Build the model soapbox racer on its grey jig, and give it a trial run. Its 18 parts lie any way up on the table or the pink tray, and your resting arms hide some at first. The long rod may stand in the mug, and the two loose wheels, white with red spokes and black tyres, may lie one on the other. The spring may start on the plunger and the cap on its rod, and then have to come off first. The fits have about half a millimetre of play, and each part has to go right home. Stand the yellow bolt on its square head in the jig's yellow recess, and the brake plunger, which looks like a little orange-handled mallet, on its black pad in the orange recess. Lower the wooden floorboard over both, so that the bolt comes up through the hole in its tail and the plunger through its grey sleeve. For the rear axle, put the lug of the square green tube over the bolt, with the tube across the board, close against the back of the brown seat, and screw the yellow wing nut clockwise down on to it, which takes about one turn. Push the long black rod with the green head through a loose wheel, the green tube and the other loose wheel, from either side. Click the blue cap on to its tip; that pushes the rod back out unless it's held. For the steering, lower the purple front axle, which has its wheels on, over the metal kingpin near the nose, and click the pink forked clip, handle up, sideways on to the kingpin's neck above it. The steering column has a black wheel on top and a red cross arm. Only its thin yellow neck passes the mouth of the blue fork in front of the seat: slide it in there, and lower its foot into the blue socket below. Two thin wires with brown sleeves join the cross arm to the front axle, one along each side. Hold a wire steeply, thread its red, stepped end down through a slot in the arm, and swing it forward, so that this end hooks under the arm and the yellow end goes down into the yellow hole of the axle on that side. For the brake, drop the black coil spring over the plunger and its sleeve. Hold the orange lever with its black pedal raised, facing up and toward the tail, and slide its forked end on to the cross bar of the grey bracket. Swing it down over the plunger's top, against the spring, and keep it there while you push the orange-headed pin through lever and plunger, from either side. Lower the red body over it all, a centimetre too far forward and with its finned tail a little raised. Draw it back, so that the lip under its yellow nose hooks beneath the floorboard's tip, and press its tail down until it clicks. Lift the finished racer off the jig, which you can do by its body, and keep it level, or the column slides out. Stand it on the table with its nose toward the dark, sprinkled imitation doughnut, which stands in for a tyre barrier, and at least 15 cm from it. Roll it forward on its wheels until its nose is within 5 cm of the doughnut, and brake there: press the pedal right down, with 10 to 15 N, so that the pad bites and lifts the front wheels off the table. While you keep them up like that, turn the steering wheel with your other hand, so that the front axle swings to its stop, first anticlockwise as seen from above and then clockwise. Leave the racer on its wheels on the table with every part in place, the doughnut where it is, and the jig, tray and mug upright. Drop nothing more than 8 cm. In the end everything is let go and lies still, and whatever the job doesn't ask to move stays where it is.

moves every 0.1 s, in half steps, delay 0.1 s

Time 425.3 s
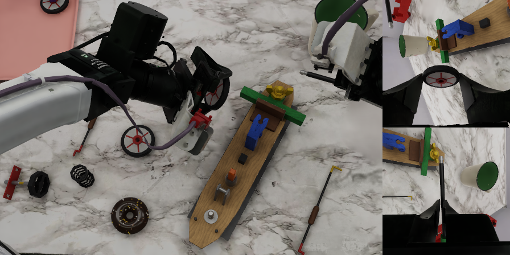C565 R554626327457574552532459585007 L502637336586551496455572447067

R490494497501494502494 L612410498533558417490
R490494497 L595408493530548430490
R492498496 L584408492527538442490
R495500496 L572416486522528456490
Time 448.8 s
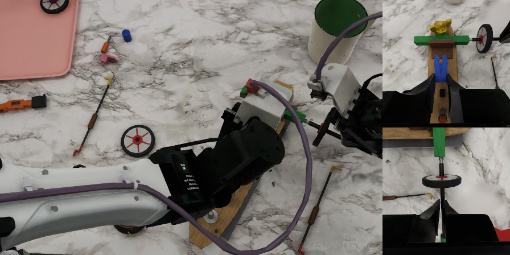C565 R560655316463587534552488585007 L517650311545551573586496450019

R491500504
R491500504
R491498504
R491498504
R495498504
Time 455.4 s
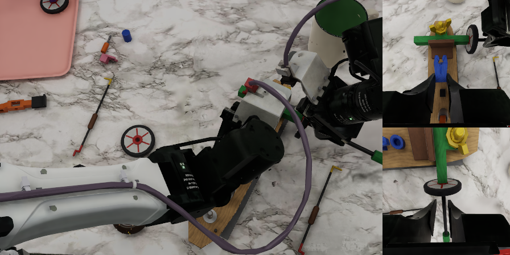C565 R550655321465588532553490584021 L516650311544551574587497450019

R518460491504498505505
R530440487509498518508
R537426479512496529505
R550432470516492548507
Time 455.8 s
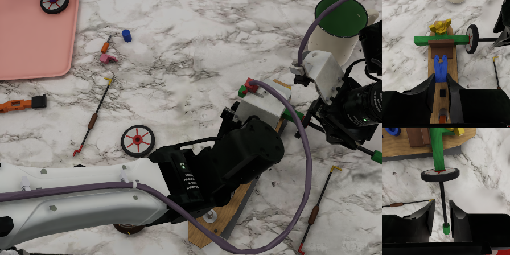C565 R556652319465588533557492582028 L516650311544551574587497450019

R555444456519488561500
R553476445517484572500
R544506432516480578500
R519522436515476574500
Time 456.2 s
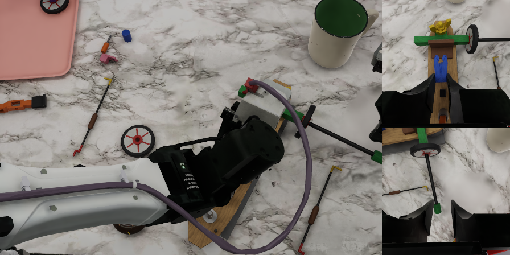C565 R572644316449575543563499577033 L516650311545551574587497450019

R503526448518474567500
R482516463519476551500
R474504475519480538500
R469490486516486525500
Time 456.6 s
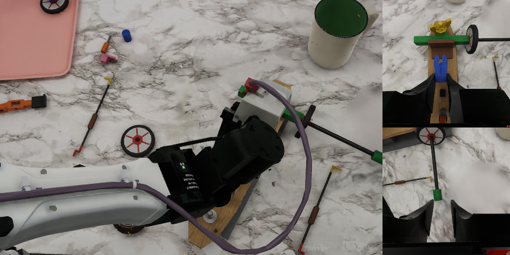C565 R579651309430558542558512580033 L516650311545551574587497450019

R470486490512492519500
R472488493508496517500
R475490494504498515500
R477490492502500516500
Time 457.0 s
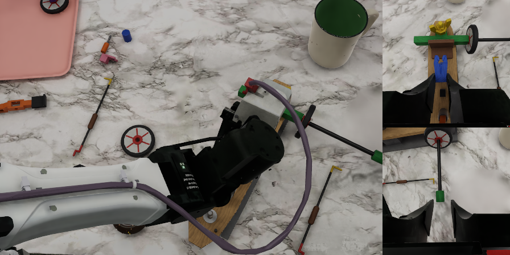C565 R577650309426553541553509584033 L516650311545551574587497450019

R477492492501500514500
R480494493500500513500
R484496492500500510500
R492498496
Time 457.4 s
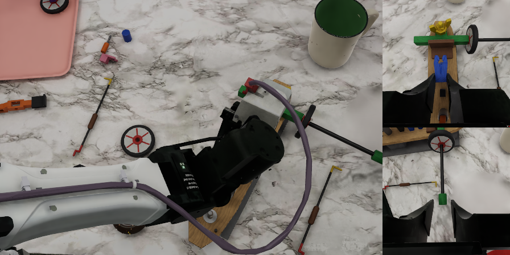C565 R575649308424550541553511584033 L516650311545551574587497450019

R496500498
hold
hold
hold
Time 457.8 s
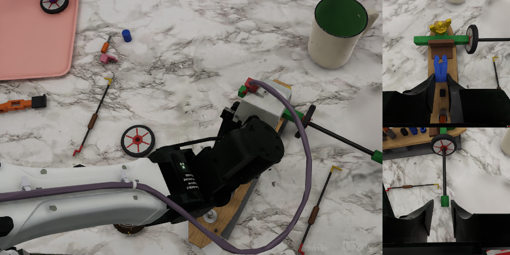C565 R574649308422547542552512584033 L516650311545551574587497450019

hold
R500510500
R498516501500498500500
R495526504
R496528508503498500500
R497526512507498500500
R498522514507500500500
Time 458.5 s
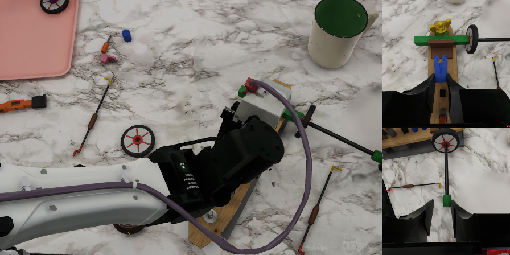C565 R573652307421547540552516584033 L516650311545551574587497450019

R496520515508498497500
R495518516508498497500
R494516515508498497500
R495512514
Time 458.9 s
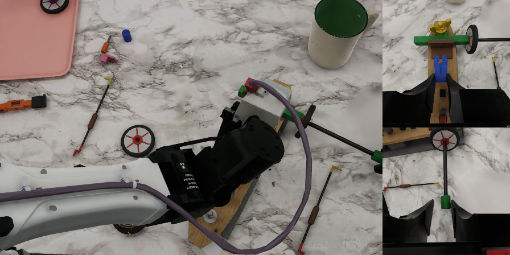C565 R573655307421546541552514584033 L516650311545551574587497450019

R497510512
R497506512
R497504512
R497502510
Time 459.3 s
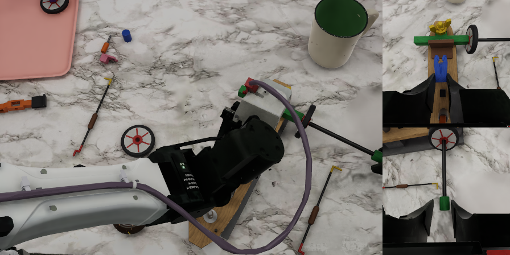C565 R572657308421546541552513585033 L516650311545551574587497450019

R497500510
R499500508
R499500508
R498500507
